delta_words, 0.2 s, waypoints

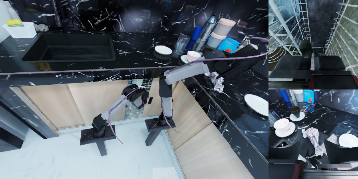R 529 300 489, 67 21 71, 73 0 -68, 86. L 169 789 791, -23 3 97, 1 -100 3, 6. Camera 416, 8 72 69, 99 -11 0

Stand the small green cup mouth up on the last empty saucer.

R right 0 open 1 L right 2 up 5 cw 1 close 6
